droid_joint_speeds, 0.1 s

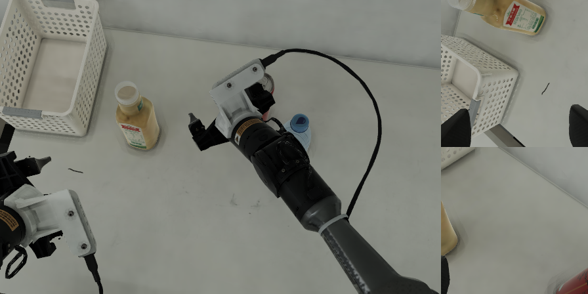R joints 40 114 -96 -2 24 -2, 442 69 188, 62 47 -62, 65 -76 7, 88. L joints -2 53 -60 -3 62 67, 243 282 275, 65 -2 -76, -72 -37 -60, 62. Camera 89 13 931, 35 5 -93, 15 -99 0

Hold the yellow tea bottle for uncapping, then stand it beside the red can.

[0.21, 0.07, 0.77, 0.22, -1.34, -0.27, 0.00, 0.00, 0.00, 0.00, 0.00, 0.00, 0.00, 0.30]
